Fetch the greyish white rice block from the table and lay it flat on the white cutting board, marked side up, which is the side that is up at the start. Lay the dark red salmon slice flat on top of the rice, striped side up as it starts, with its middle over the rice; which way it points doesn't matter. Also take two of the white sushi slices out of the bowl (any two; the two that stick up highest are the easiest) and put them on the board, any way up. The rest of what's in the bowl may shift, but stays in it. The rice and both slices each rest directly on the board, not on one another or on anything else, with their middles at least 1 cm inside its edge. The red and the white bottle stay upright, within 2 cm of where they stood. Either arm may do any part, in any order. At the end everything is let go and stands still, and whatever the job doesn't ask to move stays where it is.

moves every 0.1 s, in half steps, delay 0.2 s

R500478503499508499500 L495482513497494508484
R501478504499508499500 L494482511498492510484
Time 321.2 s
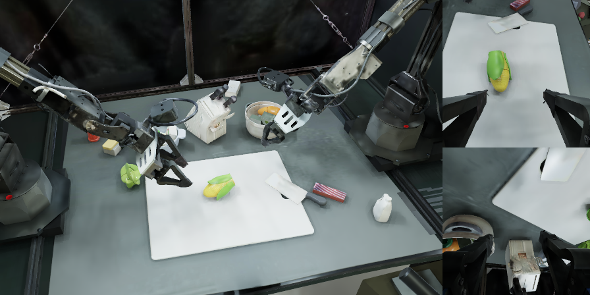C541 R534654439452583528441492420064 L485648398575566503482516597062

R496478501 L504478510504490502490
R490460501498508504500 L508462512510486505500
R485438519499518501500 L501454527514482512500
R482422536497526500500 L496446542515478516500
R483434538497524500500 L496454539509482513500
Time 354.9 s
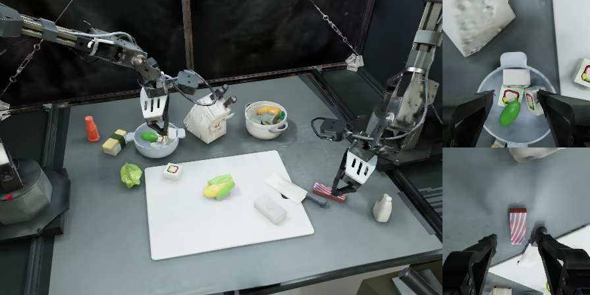C541 R571665407465592517454499411052 L466654448519597515493486599047

R503504503
R503504503
R503504503
R503504503
R503504503
R503504503
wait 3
R501508501 L506508503
R501514501 L510518505
R501514501 L510514505499500499500
R501512499 L507512504
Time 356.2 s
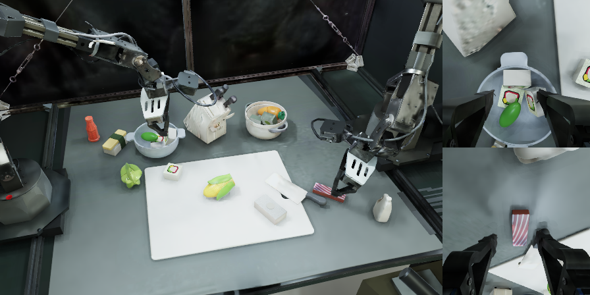C541 R571666407465592517454500411052 L466655448519597515493486599047

R500512500 L507512504
R500512500 L507512504
R501512501 L507512504
R500508500 L504510502
R500508500 L504510502
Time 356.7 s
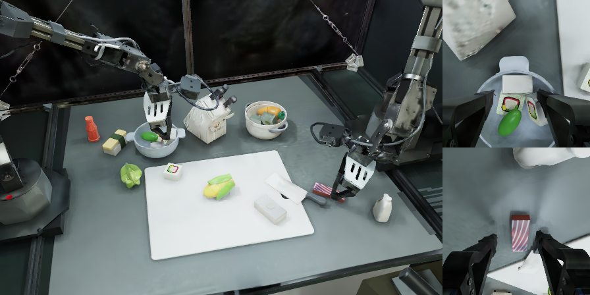C541 R571669407465592517454500411052 L467658449519597515493487599047

R501510501 L504510502
R500510500 L503512500
R501506501 L501506501
hold
hold
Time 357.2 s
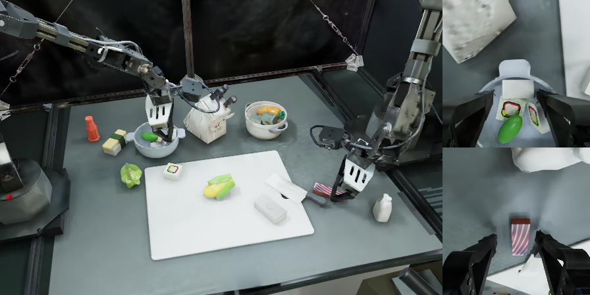C541 R571670407465592517454500411052 L468660449520597515493486599047

hold
hold
R500500500500500500462 L500500497500500500478
R500500500500500500462 L499500499500500500478
R500500500500500500476 L501500499500500500487
R500500500500500500492 L501500499500500500489
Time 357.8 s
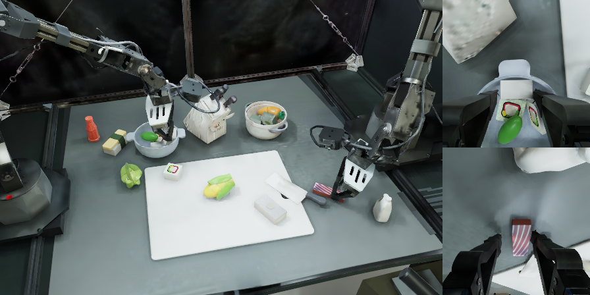C541 R571671407465592517454500411024 L468660449520597515493486599036

R500500500500500500492 L499500499500500500489
R500500500500500500492 L499500499500500500489
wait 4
R500484500 L501476499
R500468500 L500454500
R492442494499506501490 L503414497500502497490
R484426485496512501490 L509384495500506492490
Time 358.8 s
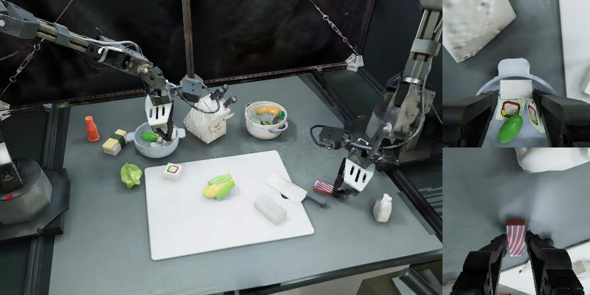C541 R571669408466592519454501411024 L467659449518597514493487599036

R464422476496518501490 L511390476499514487490
R447426473496520501490 L510406461499516484490
R432440468496524501490 L510440441496518484490
R423452465496524501490 L514466424495520483490
R433468469497518503490 L509486428495518489490
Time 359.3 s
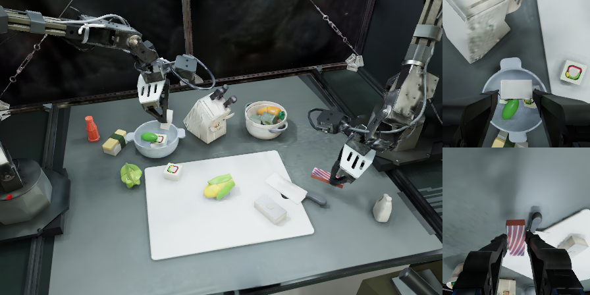C541 R565656405468592522445501416023 L468640444527596511500488599036

R436480472499518501490 L507506425493518490490
R435486468499518501490 L507516422493518487490
R429488468497518503490 L507526414493520487490
R447488476496512501490 L508518435495516491490
R448496477496514501490 L506522437495516491490
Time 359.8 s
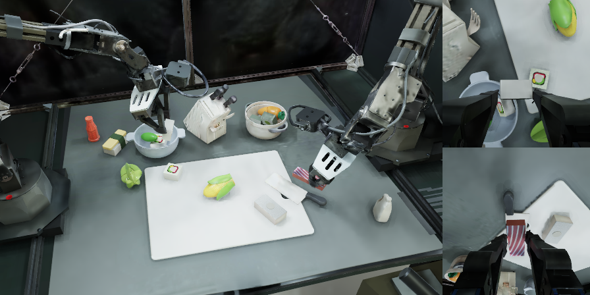C541 R552653399471592527435502424023 L470641428536593503513492599036

R440500474497516503490 L506528434492516488490
R432502471497518503490 L507536420491520487490
R447498478497514503490 L506526439493514490490
R451502480496514501490 L505532441493514493490
R450508478497514503490 L505538435492516491490
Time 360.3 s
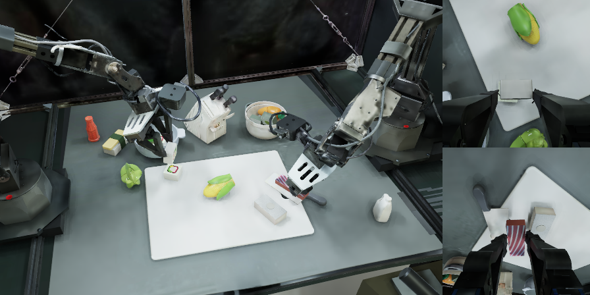C541 R543655394474592530428502431023 L472647415543590494525495597036

R443510477496516504490 L505546427489520491490
R455504482496512504490 L502538443490514495490
R465504486496510504490 L501540458492510497490
R473504489496508504490 L500544465492510497490
R476504492496506504490 L497544467493510498490
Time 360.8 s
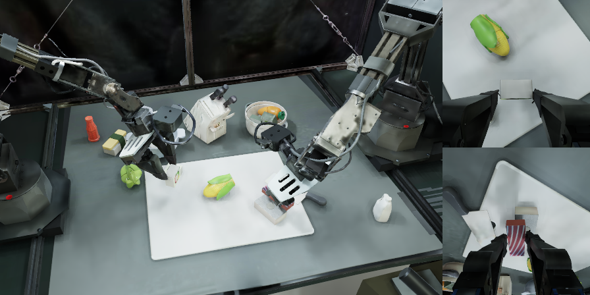C541 R536660391476592532423502436023 L474653404548586484535497594036

R478500494496506504490 L497536470493508498490
R479496495496506504490 L495526477494504500490
R482496495496504504490 L495526483494502503490
R482496495496504504490 L495526489
R483496494496502504490 L493526490
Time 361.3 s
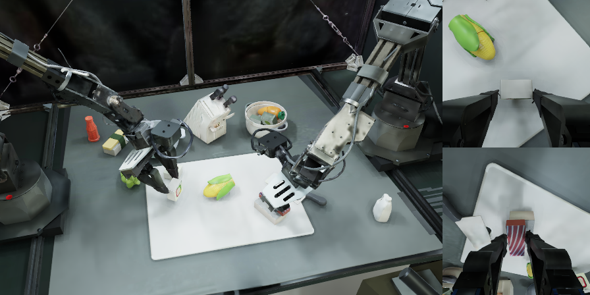C541 R535663390478592533421503438023 L474659400550584480540498592036

R485496495496502504490 L493524490
R486500497496502504490 L493522490
R483502497496502504490 L493524490497504503490
R486504497 L493522490
R487504498 L492516491
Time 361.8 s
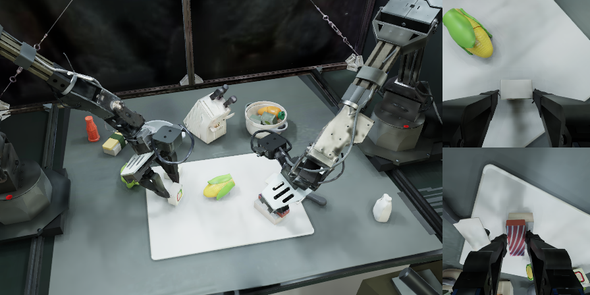C541 R534664390477592532421502439023 L475663400550584479541499591036

R487504498 L492512494
R487504498 L490510493
R489504500 L492510491
R489504500 L493508493
R489504500 L492508494
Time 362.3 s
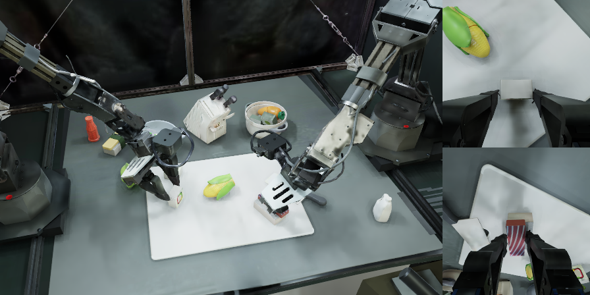C541 R534664390477592532421501439023 L474664400550584478541499591036

R489504500 L492508494
R489502500 L492508494
R489504500 L492508494
R489504500 L492508494
R489504500 L492508494
R489504500 L495508494
R489502500 L496506496
R489502500 L496506496
R489502500 L493506496
R489498500 L496506496
R489492500 L496506496
R487492498496502501537 L496506496499500501522
R489494500496502501537 L494506497499500501522
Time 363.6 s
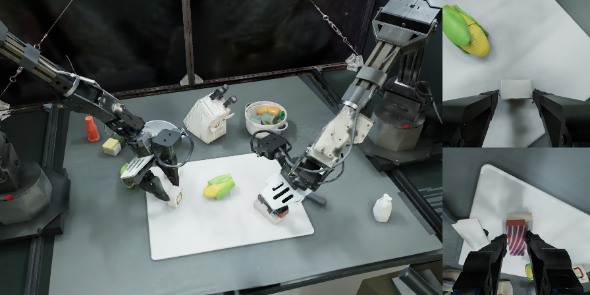C541 R534664390477592532421501439023 L474664400550584478541499591036

R489492497497502503526 L496504496499500501516
R490490498497502503508
R490488498
R489488500
R490488498
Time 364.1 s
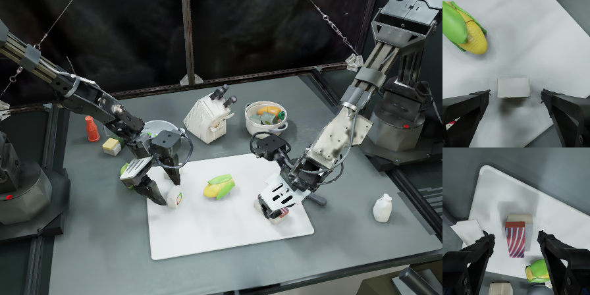C541 R534665390477592532421501439059 L474665399549584478541500591057

R490486498
R489466500 L500478500
R490446498 L500456500
R511418512 L476428501
R529394525494500505500 L456410503503502494500
R541406533494500505500 L443424504504502496500
R544434530 L443450504
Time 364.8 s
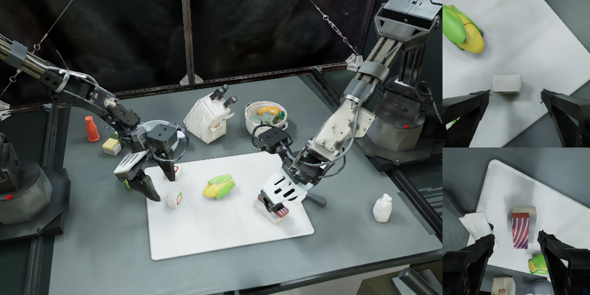C541 R536656393478592533420502440059 L469656398549584476541502591057

R539452524 L453466503
R531460518 L463476504
R521468516 L472480505
R518472513 L476484503
R515476510 L480488505
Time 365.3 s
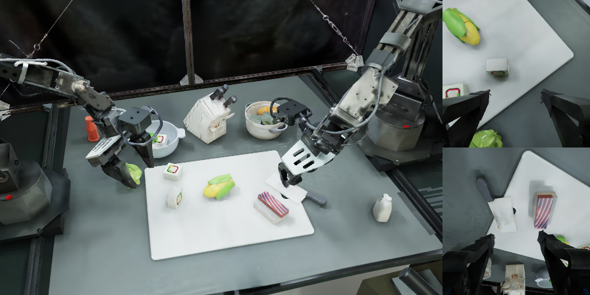C541 R544648399477592533421502439059 L459648397548584477542500591057

R512476507 L486490505
R511478506 L489490505
R510478505 L489492505
R510480505 L489492505
R510480505 L489492505
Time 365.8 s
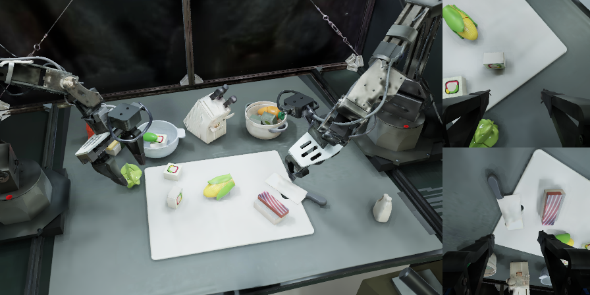C541 R547645401477592532421502439059 L455646397548584477543500590057

R506484503 L493494504
R501486501 L497498506
R499488499 L500498506
R500488497 L501500504
R500488497 L503498506
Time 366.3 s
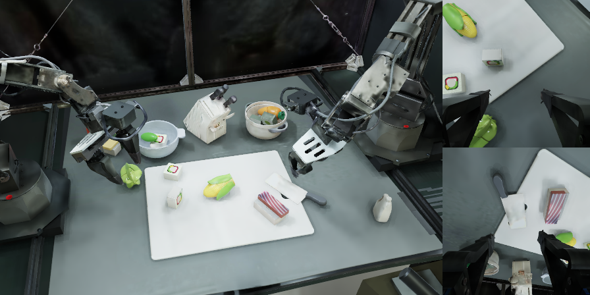C541 R549645402477592532421502439059 L453645397548584477542500591057

R499486499 L503498506
R497486497 L503498506
R499486496 L503498506
R497488497 L503498506
R499488499 L503498506
R497488497 L501498504
R499488496 L503498503
R497488497
R497488497
R497488497 L504498502
R499488499
R499488499
R497490497
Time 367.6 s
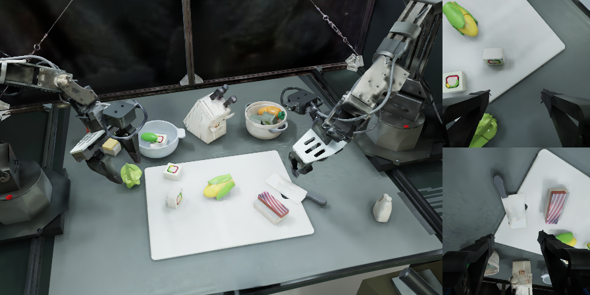C541 R549644402477592532421501439059 L453645398548584477541500591057

R499492499
R499492499
R499492499
R499492499
R499492499
R499494499
R497494497
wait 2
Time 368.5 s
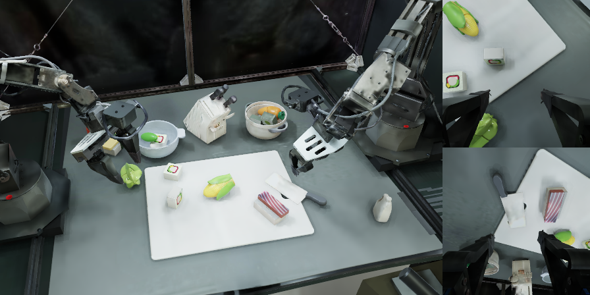C541 R549643402476592531420500439059 L453645398549585478541500591057

hold
hold
hold
R499496499
R499496499
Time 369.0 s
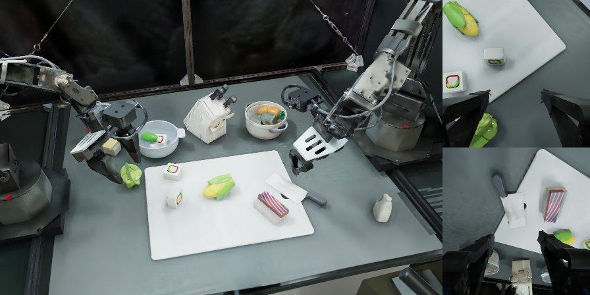C541 R549643402476592531420500439059 L453645398549584478541500591057

hold
hold
hold
hold
hold
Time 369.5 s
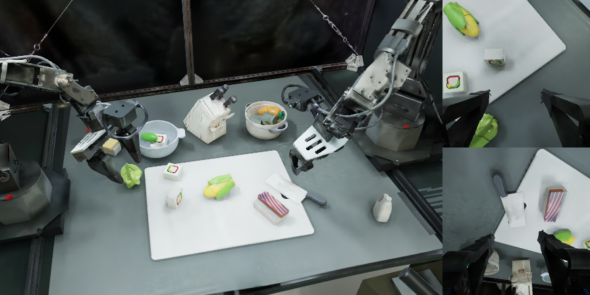C541 R549643402476592531420500439059 L454645398549584478541500591057

done
